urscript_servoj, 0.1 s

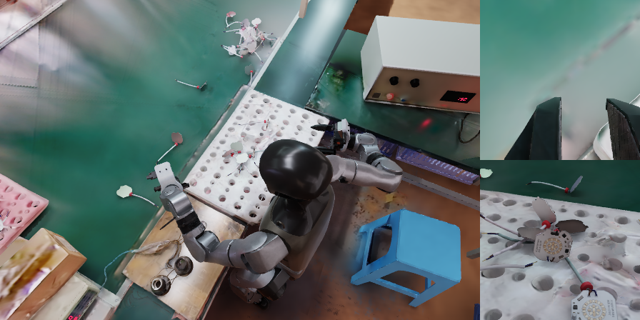R joints 61 -38 -33 0 76 -33 78, 82 -306 179, 90 43 -3, 43 -90 0, 82. L joints -56 24 -10 9 -20 72 -24, 408 66 97, 59 -46 -67, -54 -83 9, 17. Camera -50 303 983, 30 -42 -86, -81 -58 0
servoj([1.0597, -0.6639, -0.5733, -0.0070, 1.3270, -0.5688, 1.3567]) # right
rq_move(1) # right
servoj([-0.9731, 0.4243, -0.1760, 0.1621, -0.3409, 1.2566, -0.4119]) # left
rq_move(202) # left

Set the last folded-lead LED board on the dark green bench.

rq_move(0) # right
servoj([-1.0353, 0.4606, -0.3234, 0.1270, -0.3620, 1.2717, -0.5305]) # left
rq_move(201) # left
